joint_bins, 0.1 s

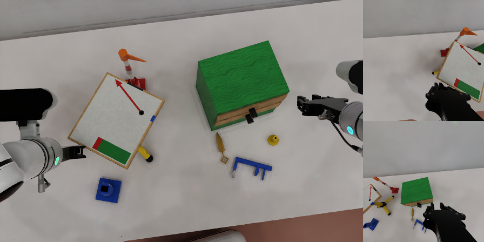R joints 93 35 -40 132 -10 -28 -19, 339 -288 231, 52 7 -85, -9 -99 -14, 25. L joints -52 -66 135 105 -68 -71 -56, 359 203 189, 25 -4 -97, -19 -98 -1, 8. Camera 171 13 935, 25 -6 -97, -23 -97 0

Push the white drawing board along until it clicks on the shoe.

128 128 128 128 128 128 128 109 127 127 128 121 126 129 134 27
